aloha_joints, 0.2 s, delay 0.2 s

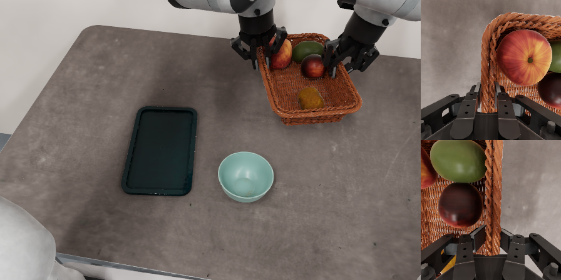R joints 2 21 5 -116 14 134 -61, 584 -192 149, -5 20 -98, 23 -95 -21, 12. L joints -17 27 -10 -108 -8 142 -79, 589 -12 151, 5 -21 -98, 24 -95 21, 17. Camera -113 -1 713, 61 10 -78, 17 -99 0
[-0.294, 0.474, -0.175, -1.880, -0.135, 2.475, -1.378, 0.21, 0.041, 0.359, 0.096, -2.020, 0.243, 2.335, -1.069, 0.14]

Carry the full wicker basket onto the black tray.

[-0.261, 0.428, -0.182, -1.958, -0.154, 2.500, -1.321, 0.00, 0.060, 0.333, 0.118, -2.058, 0.245, 2.360, -1.030, 0.00]
